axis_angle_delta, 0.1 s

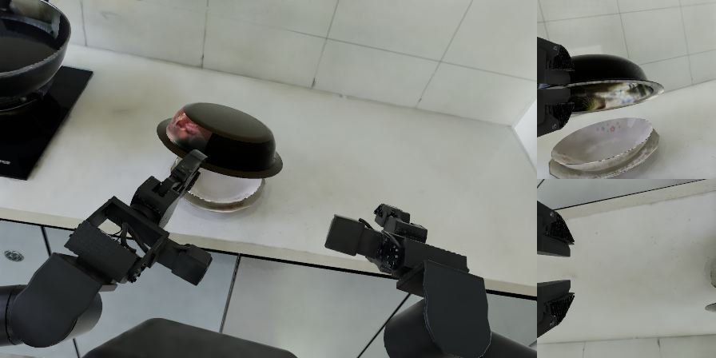R 517 -283 103, 76 -4 -64, 64 -12 76, 27. L 556 66 152, 93 -35 -12, -4 24 -97, 4. Camera -10 11 703, 71 -10 -70, 5 -98 19

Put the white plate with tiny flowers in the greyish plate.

right position: 0.0 0.0 0.0; rotation: -0.06 -0.79 0.62 0.2; gripper: 2.7
left position: -0.1 -0.1 -0.5; gripper: 0.0
